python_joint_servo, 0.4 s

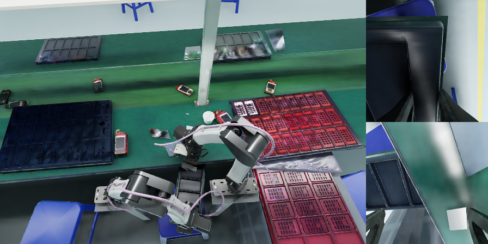R joints 48 93 41 -39 -6 -21, 139 -79 18, -9 5 -99, 93 -35 -10, 90. L joints -112 125 55 -20 0 -11, -116 -31 -81, 0 0 -100, -98 19 0, 26. Camera -197 -23 938, 53 -2 -85, -6 -100 -1
right.servo_j([0.840, 1.627, 0.716, -0.682, -0.103, -0.370])
right.gripper.move(0.090)
left.servo_j([-1.955, 2.184, 0.969, -0.355, 0.000, -0.188])
left.gripper.move(0.026)

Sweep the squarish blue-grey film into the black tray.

right.servo_j([0.962, 1.587, 0.663, -0.692, -0.163, -0.232])
left.gripper.move(0.000)
